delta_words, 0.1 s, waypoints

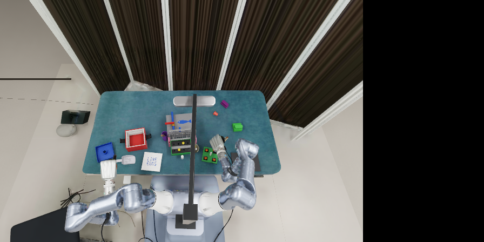R 263 1253 498, 23 96 14, -50 0 87, 21, tips -20 99 104, -39 118 131, -34 78 77, -48 82 65, -65 81 58. L -388 1117 339, 1 77 64, -1 -64 77, 36, tips -5 97 119, 12 123 147, 13 81 72, 32 79 72, 49 80 66. Camera 1347, 0 88 48, 100 0 0

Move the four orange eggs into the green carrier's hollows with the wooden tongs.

R right 17 down 6 near 4 tipaway 0 close 17i500500500 L right 1 down 1 near 1 tipaway 0 open 4t500501499i500499500l500500500
